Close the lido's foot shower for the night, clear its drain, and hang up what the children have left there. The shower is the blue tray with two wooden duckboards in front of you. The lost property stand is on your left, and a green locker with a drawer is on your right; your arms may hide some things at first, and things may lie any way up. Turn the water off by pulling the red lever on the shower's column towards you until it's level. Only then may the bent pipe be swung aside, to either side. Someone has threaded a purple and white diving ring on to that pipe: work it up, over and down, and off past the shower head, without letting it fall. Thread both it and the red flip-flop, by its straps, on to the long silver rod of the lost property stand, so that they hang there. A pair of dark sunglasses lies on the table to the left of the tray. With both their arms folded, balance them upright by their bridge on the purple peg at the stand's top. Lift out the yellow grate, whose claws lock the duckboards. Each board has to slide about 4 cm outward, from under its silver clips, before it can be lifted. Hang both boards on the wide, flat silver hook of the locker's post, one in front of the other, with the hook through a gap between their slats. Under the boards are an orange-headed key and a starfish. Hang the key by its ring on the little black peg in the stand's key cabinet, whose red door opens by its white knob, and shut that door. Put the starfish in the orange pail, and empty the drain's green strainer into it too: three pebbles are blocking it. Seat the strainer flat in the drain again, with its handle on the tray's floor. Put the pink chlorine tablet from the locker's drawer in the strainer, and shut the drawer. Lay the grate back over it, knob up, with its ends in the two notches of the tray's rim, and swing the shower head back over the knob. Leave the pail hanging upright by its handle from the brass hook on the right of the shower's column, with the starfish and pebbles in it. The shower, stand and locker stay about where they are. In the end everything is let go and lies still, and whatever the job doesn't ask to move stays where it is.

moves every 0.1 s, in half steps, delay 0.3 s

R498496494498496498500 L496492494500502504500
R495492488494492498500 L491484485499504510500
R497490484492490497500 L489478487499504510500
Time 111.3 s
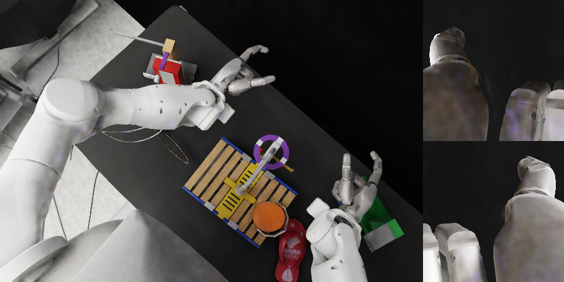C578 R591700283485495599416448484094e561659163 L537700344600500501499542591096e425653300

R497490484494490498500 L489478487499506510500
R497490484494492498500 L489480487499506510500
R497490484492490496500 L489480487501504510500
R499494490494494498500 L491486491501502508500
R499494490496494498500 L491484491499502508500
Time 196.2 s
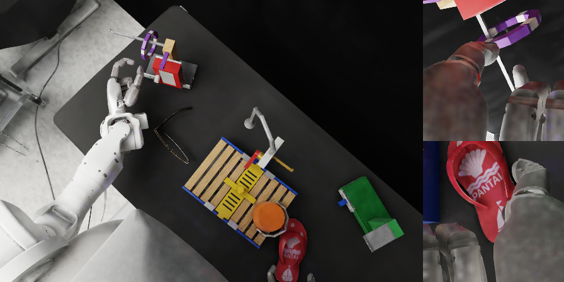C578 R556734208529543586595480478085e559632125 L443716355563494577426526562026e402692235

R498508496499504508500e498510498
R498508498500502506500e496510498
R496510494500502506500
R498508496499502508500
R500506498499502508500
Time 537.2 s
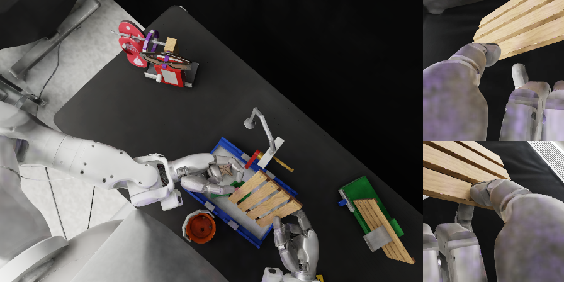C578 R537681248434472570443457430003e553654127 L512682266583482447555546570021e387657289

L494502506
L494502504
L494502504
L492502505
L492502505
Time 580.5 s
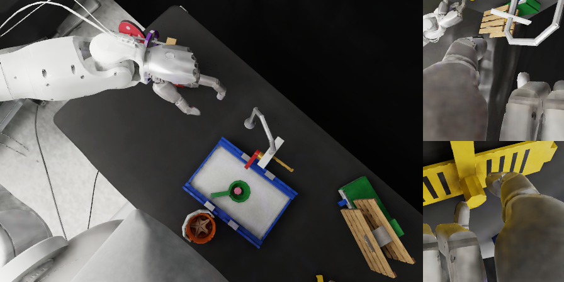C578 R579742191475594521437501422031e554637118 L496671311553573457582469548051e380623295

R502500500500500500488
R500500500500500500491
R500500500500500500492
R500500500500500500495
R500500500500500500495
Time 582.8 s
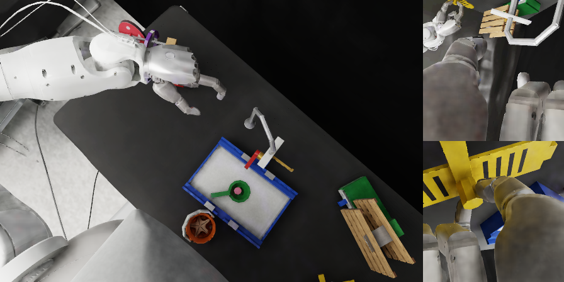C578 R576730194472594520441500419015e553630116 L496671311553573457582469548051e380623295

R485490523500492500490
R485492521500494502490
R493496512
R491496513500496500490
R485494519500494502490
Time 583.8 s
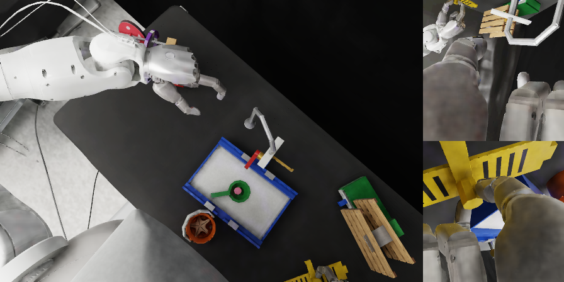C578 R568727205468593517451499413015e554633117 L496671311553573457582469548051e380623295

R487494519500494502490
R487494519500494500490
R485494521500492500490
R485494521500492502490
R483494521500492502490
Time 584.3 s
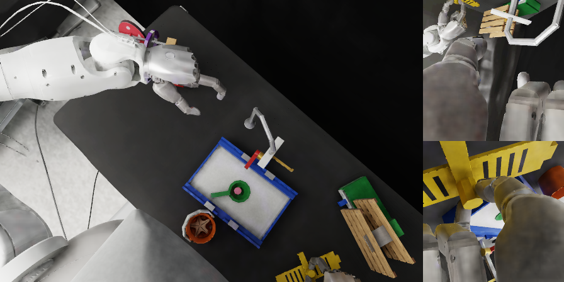C578 R563725210466593515456498410015e555635119 L496671311553573457582469548051e380623295

R483494523502492500490
R483494523502492500490
R483494521500492502490
R485496517500494502490
R487496519500494500490
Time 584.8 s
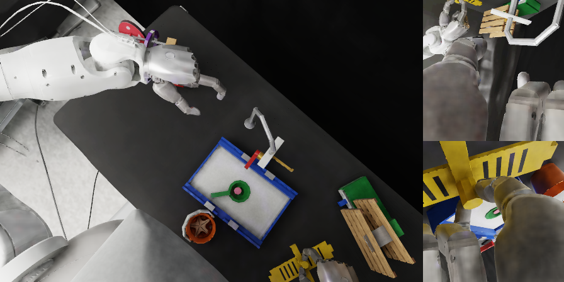C578 R559724216464592513463498407015e556638121 L496671311553573457582469548051e380623295

R485496521500494500490
R483494523500492500490
R483494521500492500490
R483494521502492500490
R483496521502492500490
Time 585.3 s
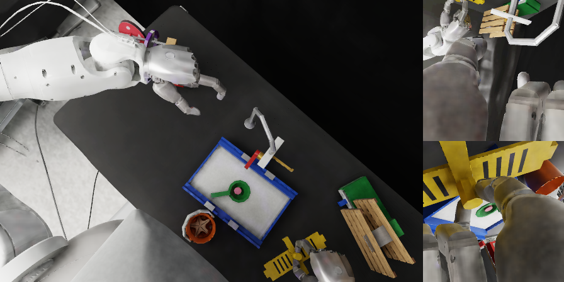C578 R555723221462592510469498405015e557641124 L496671311553573457582469548051e380623295

R483496523500492500490
R485496519
R485496519500494500490
R485496521500492500490
R483496523502492500490
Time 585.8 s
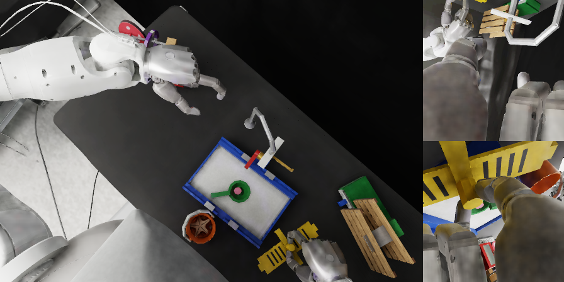C578 R550721227461592508475498403015e558645127 L496671311553573457582469548051e380623295

R483498521502494500490
R483498521500494500490
R485496521500492500490
R483496523500492500490
R485498519e509502521
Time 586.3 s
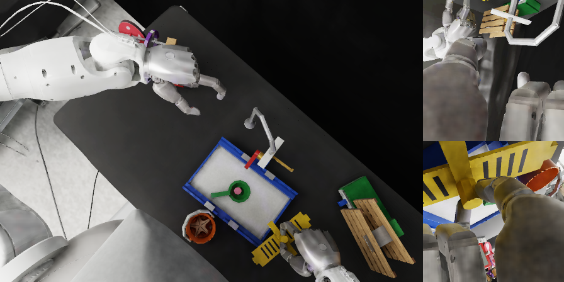C578 R545721232461592506481499402015e559648132 L496671311553573457582469548051e380623295

R485498517500494500490e509500519
R487496523502492500490
R483500523502494500490
R483500521500494498490
R483500521500494498490
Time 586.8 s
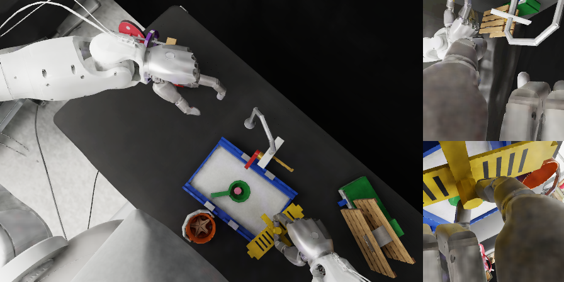C578 R541720238460592504488499401015e560650137 L496671311553573457582469548051e380623295

R483498523502494500490
R483500521500492500490
R485500517500494498490
R485500519500494498490
R485504521500494498490
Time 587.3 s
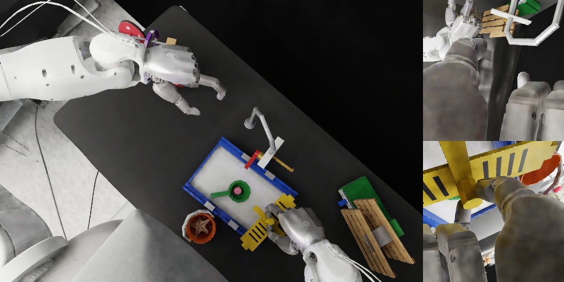C578 R537720244461592502494500400015e561653142 L496671311553573457582469548051e380623295

R483504523502494498490
R485504521500494498490
R485504521500494500490e506500528
R483504523502492500490e506500530
R484502525502494498490
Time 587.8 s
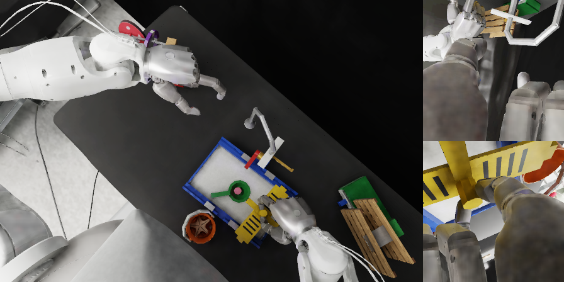C578 R533721249462593500499500400015e561656148 L496671311553573457582469548051e380623295

R485502519500494498490
R489504515
R489504515500496498490
R489504513500496498490
R491504513502496498490
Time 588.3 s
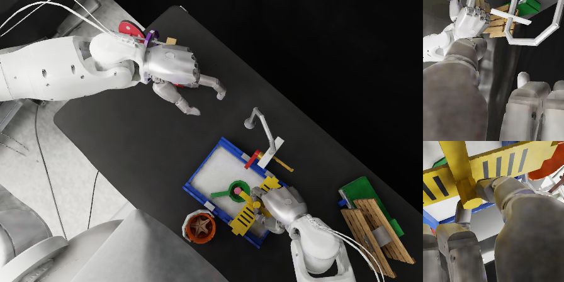C578 R529722254463593499504501400015e561657155 L496671311553573457582469548051e380623295

R491504511
R491502511500496500490
R493504510e505492518
R493502510500498498490e505492516
R497500510
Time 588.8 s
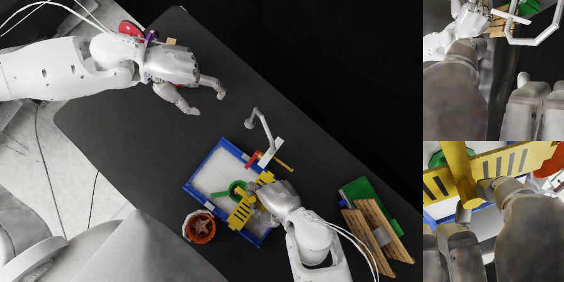C578 R526723258464593498508501400015e561658159 L496671311553573457582469548051e380623295

R496502508500498500490
R496502506500496500490
R496502506
R496502506
R496502506500498498490
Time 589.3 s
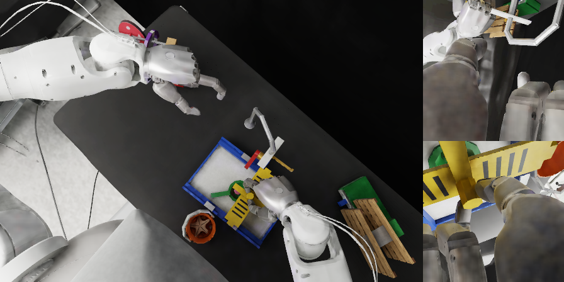C578 R525724260465594497510501400015e561658162 L496671311553573457582469548051e380623295

R496502506
R496502508
R496502508500498500490
R496502506e505490512
R496502506502498498490e505488512
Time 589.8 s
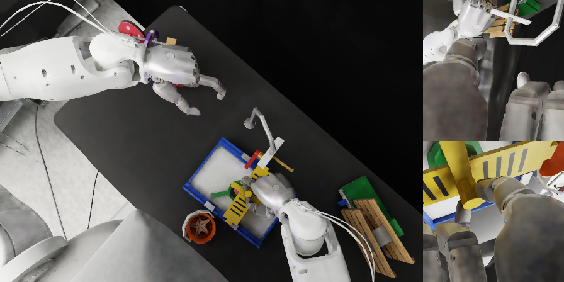C578 R524724261466594497511501401015e561658164 L496671311553573457582469548051e380623295

R498500506
hold
hold
hold
hold
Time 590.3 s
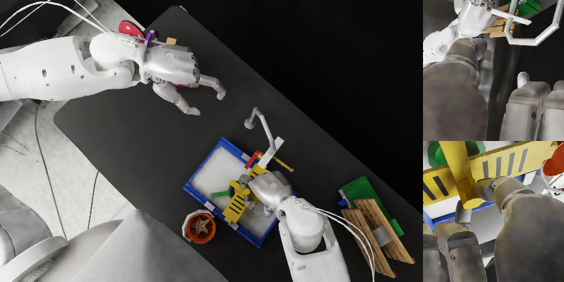C578 R523725262466594497512502401015e561658166 L496671311553573457582469548051e380623295

R494504504502502502506
R490506507502504504500
R488506505502504504500
R490504505504504502500
R492504503
R494506504502502502500
R494506504502504502500
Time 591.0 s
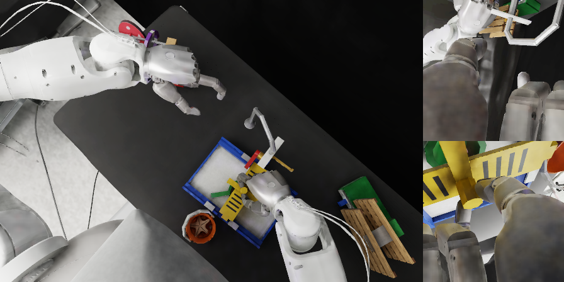C578 R521726264464593500509504401015e561659166 L496671311553573457582469548051e380623295

R494506504
R494506502502502502500
R494504502
R498504500
R502502498
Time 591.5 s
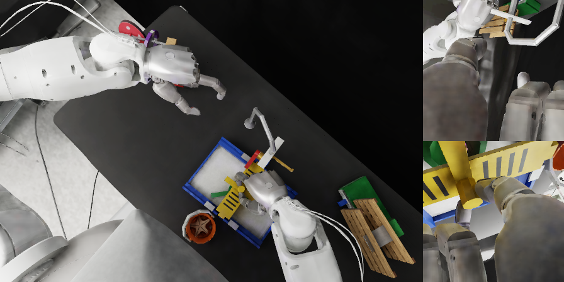C578 R519728265463593503507506400014e560660166 L496671311553573457582469548051e380623295

R502502496
R504504494
R504504494
R504504496
R502504498
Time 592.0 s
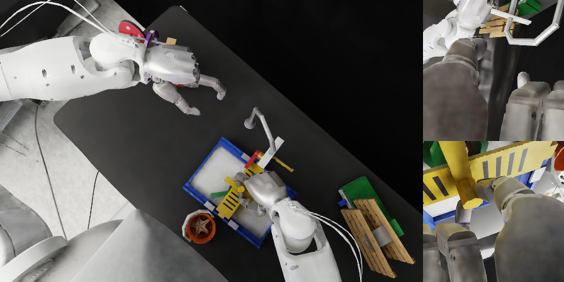C578 R519728264463593503507506400014e560661166 L496671311553573457582469548051e380623295

R498504500
R496506502
R498504500
hold
hold
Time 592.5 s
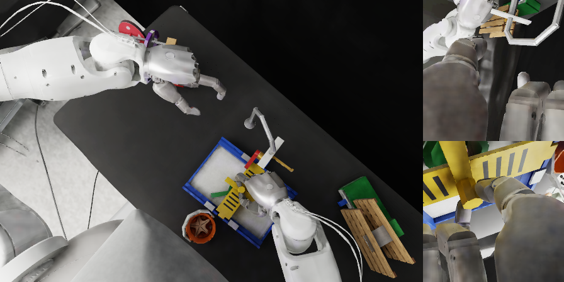C578 R519729264463593503507506400014e560661166 L496671311553573457582469548051e380623295

hold
R502500500500500500514
R504500498500500500506
R506500498500500500515
R506500500500500500515
R504500500500500500507
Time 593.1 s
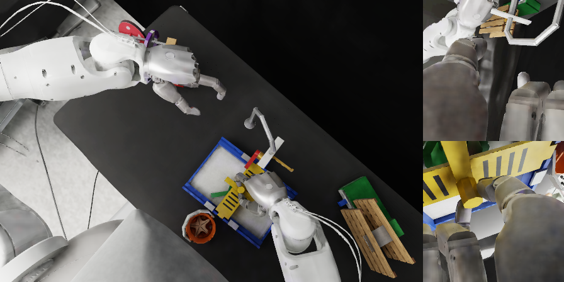C578 R520729264463593503507506400019e560661166 L496671311553573457582469548051e380623295

hold
R504488500
R508476501
R512474499
R508484499
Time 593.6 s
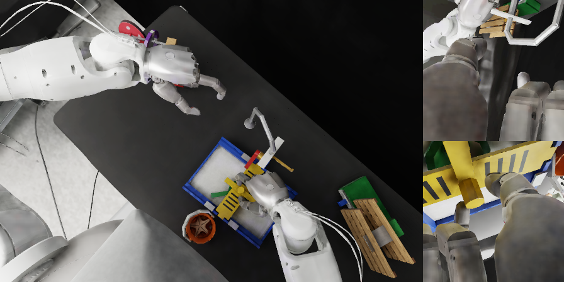C578 R520729264463593503507506400031e560660166 L496671311553573457582469548051e380623295

R508484501
R510478499
R512474499
R508484499
R502494500
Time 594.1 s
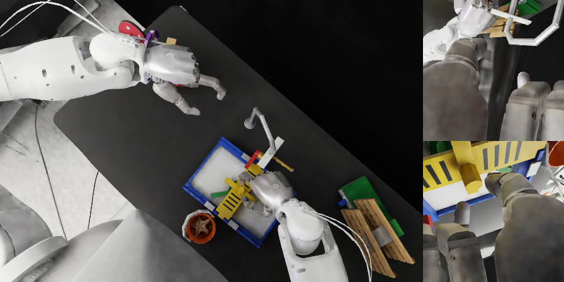C578 R523723264463593503507506400031e561658164 L496671311553573457582469548051e380623295

hold
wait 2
R495498490498496498500
R487496481496492494500
R485498477497492492500
R485496477497492492500
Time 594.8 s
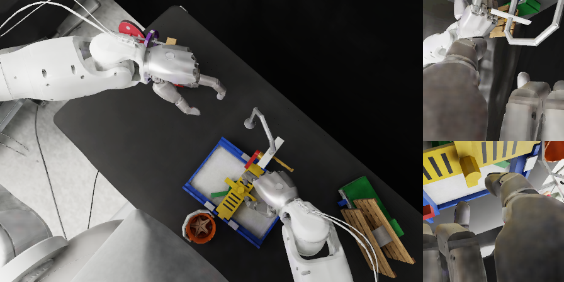C578 R523720263463593502508506400031e562656163 L496671311553573457582469548051e380623295

R487496477495490492500
R487496481497490492500
R483498485495488490500
R479498487493484488500
R475496490493482486500
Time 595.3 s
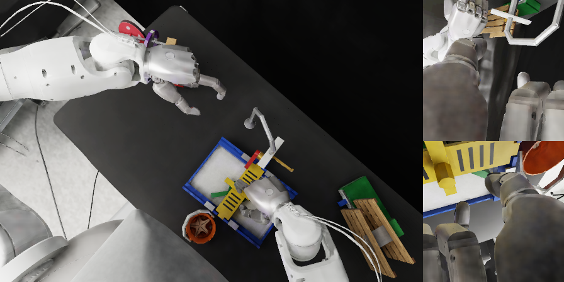C578 R519719257470595496517501402031e563654163 L496671311553573457582469548051e380623295

R484498493497488492500
R482498495497486490495
R476496494493480484495e505478540
R476494498493480488500e505476542
R480494501493480486500
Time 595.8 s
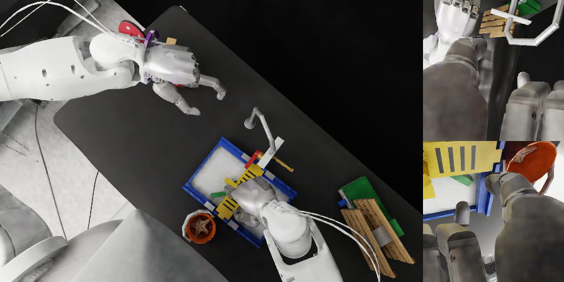C578 R514719254483598487530493405031e564652168 L496671311553573457582469548051e380623295

R476496496493476482500
R480496499497482488500
R480498499497484490500e499470542
R476500496495480486500e497464552
R474498500495480484500
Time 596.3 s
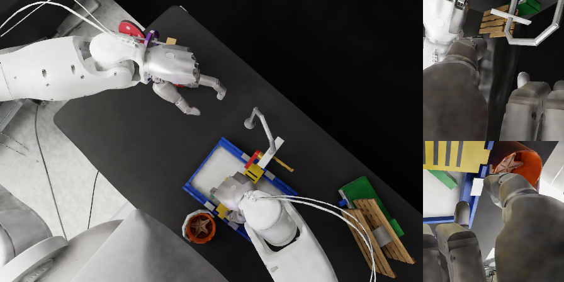C578 R508718253499598479546482413029e564647179 L496671311553573457582469548051e380623295

R482500499497488492500
R484502499498490494500
R480506499499488492500e492474536
R478504499497488492500e489470539
R482502501498490494500
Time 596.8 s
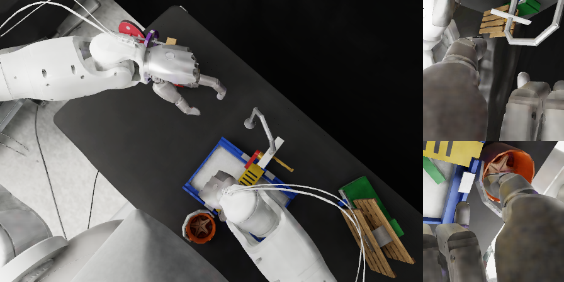C578 R502718252513596476556473421029e562642188 L496671311553573457582469548051e380623295

R484504499498492494500
R486504499498492494500
R492502499498494496500e493482520
R492502497498496496500e493480520
R490502501500494496500
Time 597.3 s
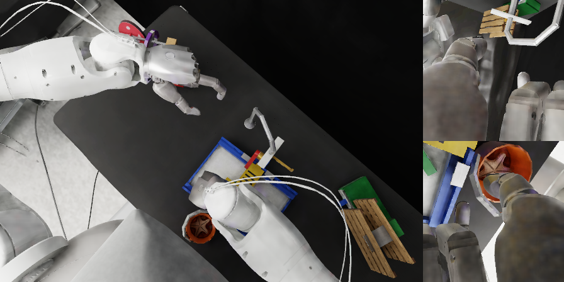C578 R497719252521595476561468427029e559639196 L496671311553573457582469548051e380623295

R488502499500494498500
R490502499498496498500
R492504497498496496500
R492504497500496496500
R492502499500496498500e491486515
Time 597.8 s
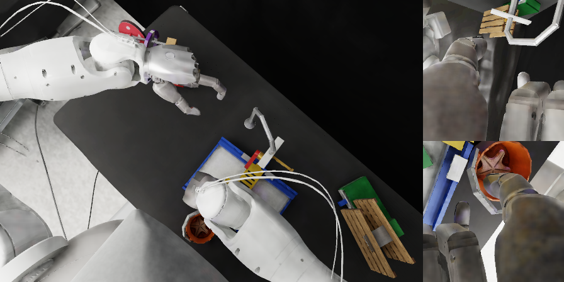C578 R495720252525594476563465430029e557636200 L496671311553573457582469548051e380623295

R492502499498496498500e491484517
R494500502500496496500
R494502500500496498500
R494502500498496498500
R492502499
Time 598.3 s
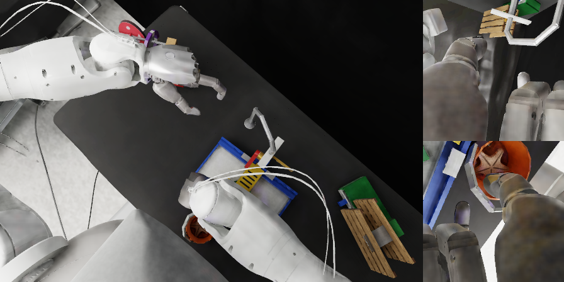C578 R493720251528593476565463433029e555635203 L496671311553573457582469548051e380623295

R492502497500496498500
R492504497500496496500
R494504500498496496500e489488515
R496502500e491488511
hold
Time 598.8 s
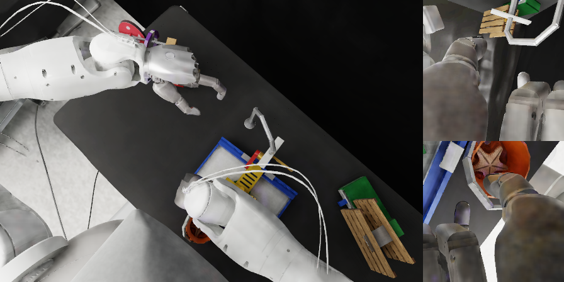C578 R491721251531592476566461436029e554634205 L496671311553573457582469548051e380623295

hold
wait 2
R502508500
R502514498
R502514498
R504514498
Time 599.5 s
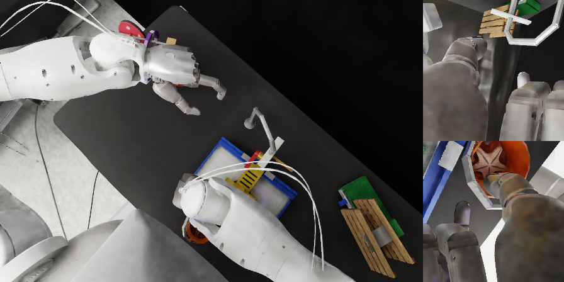C578 R490722251532592476566460437029e553634207 L496671311553573457582469548051e380623295

R504512498502498500500
R502510498
R502506500
R502506500
R502508498
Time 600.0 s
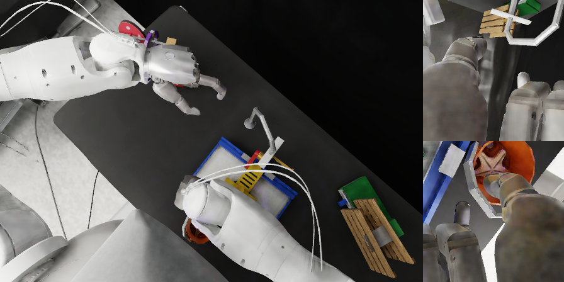C578 R491725250532592477567461437029e553635207 L496671311553573457582469548051e380623295

R502508498
R502508500
R502508500
R502508498
R502508498
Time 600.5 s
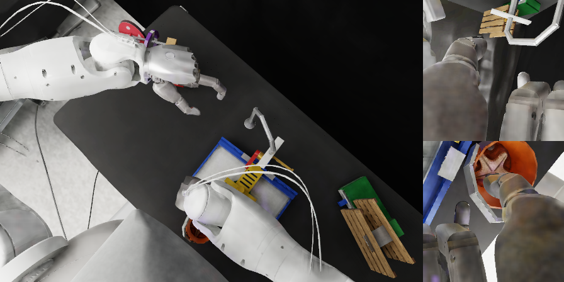C578 R492727250532592477567461437029e552636207 L496671311553573457582469548051e380623295

R502506500e498494506
R502504500e498492506
R502504500
R504508498
R504508498
